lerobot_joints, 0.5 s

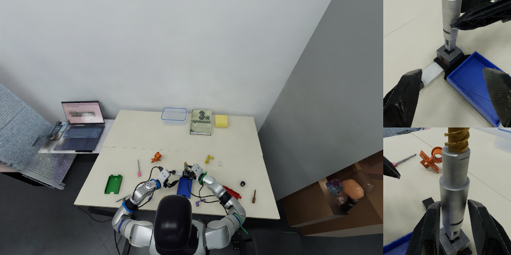R joints -38 -43 38 -8 47 17 11, 348 -8 112, 57 77 -27, 80 -60 0, 24. L joints -24 52 -13 -32 -53 51 -12, 295 66 113, 55 -67 -50, -77 -64 -1, 59. Camera -48 -63 1021, 62 3 -79, 2 -100 -2
{"right_j1.pos": -38.0, "right_j2.pos": -43.1, "right_j3.pos": 38.4, "right_j4.pos": -7.9, "right_j5.pos": 47.3, "right_j6.pos": 17.4, "right_j7.pos": 11.3, "right_grip.pos": 29, "left_j1.pos": -23.9, "left_j2.pos": 51.6, "left_j3.pos": -13.4, "left_j4.pos": -32.0, "left_j5.pos": -52.7, "left_j6.pos": 51.1, "left_j7.pos": -11.6, "left_grip.pos": 73}

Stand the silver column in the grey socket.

{"right_j1.pos": -37.0, "right_j2.pos": -41.7, "right_j3.pos": 38.9, "right_j4.pos": -5.2, "right_j5.pos": 45.4, "right_j6.pos": 14.4, "right_j7.pos": 12.7, "right_grip.pos": 0, "left_j1.pos": -23.9, "left_j2.pos": 51.6, "left_j3.pos": -13.4, "left_j4.pos": -32.0, "left_j5.pos": -52.7, "left_j6.pos": 51.1, "left_j7.pos": -11.6, "left_grip.pos": 74}
